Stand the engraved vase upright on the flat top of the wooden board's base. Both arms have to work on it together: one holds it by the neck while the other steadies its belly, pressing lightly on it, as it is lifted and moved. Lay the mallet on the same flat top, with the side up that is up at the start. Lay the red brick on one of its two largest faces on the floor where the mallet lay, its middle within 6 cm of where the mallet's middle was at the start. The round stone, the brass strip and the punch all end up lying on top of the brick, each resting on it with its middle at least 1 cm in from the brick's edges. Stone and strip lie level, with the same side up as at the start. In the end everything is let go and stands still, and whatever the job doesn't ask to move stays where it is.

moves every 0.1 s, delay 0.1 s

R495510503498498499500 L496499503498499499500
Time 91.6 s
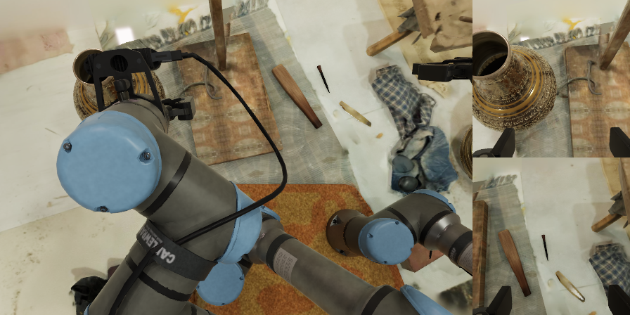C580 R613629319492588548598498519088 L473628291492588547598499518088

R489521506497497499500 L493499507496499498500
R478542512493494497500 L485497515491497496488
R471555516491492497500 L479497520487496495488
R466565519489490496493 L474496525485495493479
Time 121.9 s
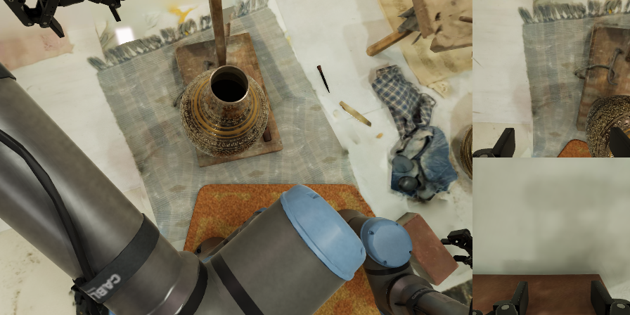C580 R695723209482597486560500420061 L450616319501600500593499537088

R500465492506485502500
R499479485510474504500
R497492479514463506500
R498496478516459507500
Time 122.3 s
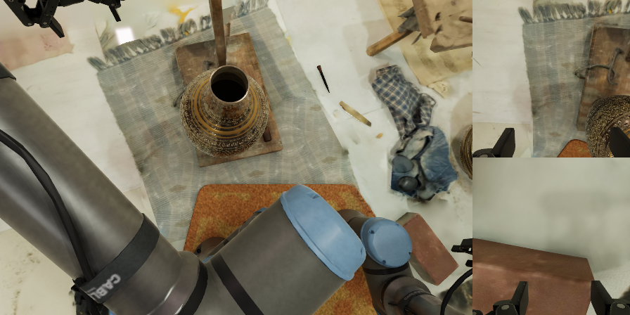C580 R695712205481598490576509435061 L450616319501600500593499537088

R497499477517457507500
R497499476517457507500
R496498476516458507500
R496498476516458507500
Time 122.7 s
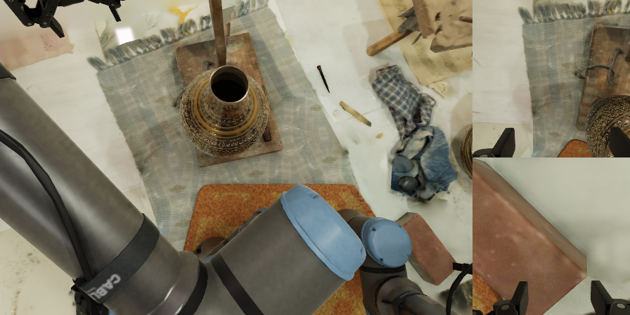C580 R694712197474597499596525487061 L450616319501600500593499537088

R496498477516458507500
R497499476516458507500
R498499481513467505500
R498499486509476504500
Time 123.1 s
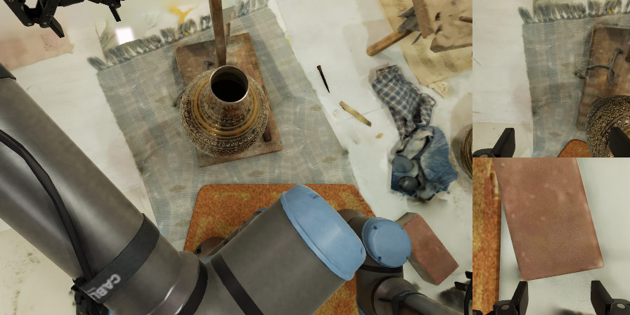C580 R692711188465594502585530543061 L450616319501600500593499537088

R499499494504489502500
R500499497501496501500
hold
hold
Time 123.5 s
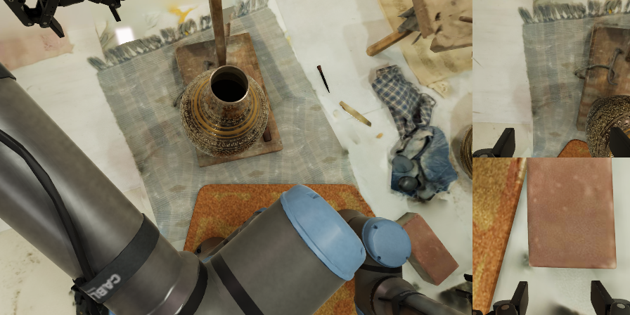C580 R692711186463593502577530557061 L450616319501600500593499537088

hold
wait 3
R500507500502500498500
R500514500503500496500
R500527501506500493500
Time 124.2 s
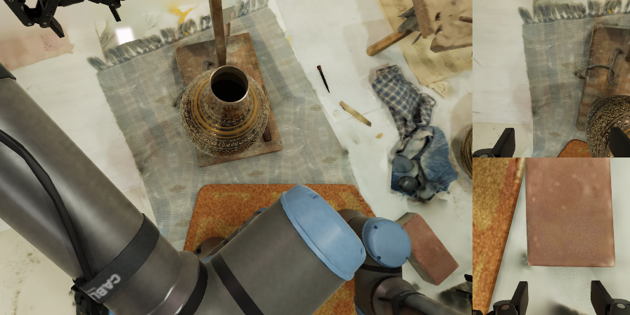C580 R692712186464593503578528557061 L450616319501600500593499537088

R500535502507501490500
R498530504506501492500
R495520507504501495500
R493507509
